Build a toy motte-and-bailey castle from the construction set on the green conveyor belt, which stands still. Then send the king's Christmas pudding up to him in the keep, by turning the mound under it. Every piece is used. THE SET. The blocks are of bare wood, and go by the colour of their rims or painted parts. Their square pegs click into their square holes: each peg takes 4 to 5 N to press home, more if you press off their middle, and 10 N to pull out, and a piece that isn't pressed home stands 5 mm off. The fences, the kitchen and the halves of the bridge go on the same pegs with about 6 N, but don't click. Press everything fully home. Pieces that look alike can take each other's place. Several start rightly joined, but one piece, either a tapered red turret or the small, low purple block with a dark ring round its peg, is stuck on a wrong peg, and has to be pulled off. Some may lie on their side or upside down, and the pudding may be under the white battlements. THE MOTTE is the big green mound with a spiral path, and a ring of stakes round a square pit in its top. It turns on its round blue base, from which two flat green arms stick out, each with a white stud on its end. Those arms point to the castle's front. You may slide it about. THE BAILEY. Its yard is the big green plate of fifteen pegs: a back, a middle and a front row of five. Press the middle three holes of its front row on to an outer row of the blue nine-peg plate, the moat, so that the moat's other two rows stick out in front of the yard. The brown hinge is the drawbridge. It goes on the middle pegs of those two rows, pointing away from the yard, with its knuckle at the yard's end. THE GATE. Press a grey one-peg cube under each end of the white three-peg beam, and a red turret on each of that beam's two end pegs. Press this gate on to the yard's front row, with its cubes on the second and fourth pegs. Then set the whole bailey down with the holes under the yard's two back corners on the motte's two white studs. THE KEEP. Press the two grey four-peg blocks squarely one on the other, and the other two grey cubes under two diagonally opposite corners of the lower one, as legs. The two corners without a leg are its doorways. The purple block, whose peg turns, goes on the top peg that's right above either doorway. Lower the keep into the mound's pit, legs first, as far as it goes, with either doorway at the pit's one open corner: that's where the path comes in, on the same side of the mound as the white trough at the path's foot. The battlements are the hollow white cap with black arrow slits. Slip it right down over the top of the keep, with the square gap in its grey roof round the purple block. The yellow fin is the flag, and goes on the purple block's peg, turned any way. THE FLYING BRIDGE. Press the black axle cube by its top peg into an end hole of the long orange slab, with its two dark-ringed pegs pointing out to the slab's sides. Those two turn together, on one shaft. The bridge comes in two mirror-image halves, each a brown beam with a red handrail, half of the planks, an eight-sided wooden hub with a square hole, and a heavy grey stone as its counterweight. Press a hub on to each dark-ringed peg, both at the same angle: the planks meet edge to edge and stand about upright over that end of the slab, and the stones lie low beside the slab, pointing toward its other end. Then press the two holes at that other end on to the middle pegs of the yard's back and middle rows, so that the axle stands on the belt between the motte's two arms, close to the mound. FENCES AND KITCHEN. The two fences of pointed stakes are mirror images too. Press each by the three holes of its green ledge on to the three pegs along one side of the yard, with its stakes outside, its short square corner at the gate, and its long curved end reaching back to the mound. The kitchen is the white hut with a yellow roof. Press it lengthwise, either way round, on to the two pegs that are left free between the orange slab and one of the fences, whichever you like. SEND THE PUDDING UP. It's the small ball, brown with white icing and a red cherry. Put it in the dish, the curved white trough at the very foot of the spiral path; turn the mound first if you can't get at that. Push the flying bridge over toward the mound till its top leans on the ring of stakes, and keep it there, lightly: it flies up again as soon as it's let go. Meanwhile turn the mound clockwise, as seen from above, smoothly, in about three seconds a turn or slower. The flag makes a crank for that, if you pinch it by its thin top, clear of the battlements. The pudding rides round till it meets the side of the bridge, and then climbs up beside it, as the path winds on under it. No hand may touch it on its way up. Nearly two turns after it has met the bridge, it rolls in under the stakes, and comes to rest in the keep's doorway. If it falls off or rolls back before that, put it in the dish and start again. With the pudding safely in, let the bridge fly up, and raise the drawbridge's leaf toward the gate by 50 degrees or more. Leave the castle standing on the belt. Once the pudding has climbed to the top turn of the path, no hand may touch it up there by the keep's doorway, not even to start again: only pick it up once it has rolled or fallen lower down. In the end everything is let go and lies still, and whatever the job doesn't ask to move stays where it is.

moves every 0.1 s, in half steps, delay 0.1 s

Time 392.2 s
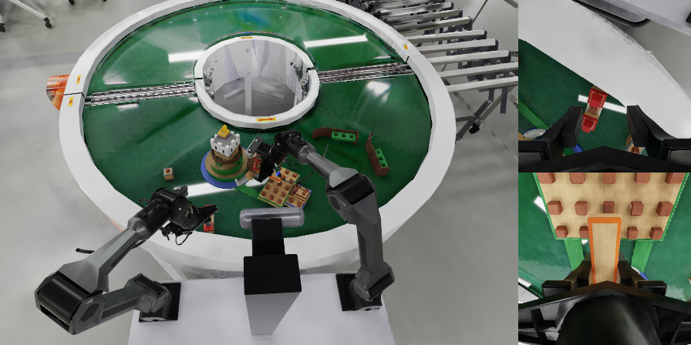C555 R504713401473595519454504411031 L451704338509598519407515466050

R517508485492500496490 L503496546534530528500
R515508485492500496490 L503496544531526522500
R513506485492500496490 L506496540527522520500
R511504487494500498490 L508496539525520517500
R509504486494500498490 L510494539525520517500
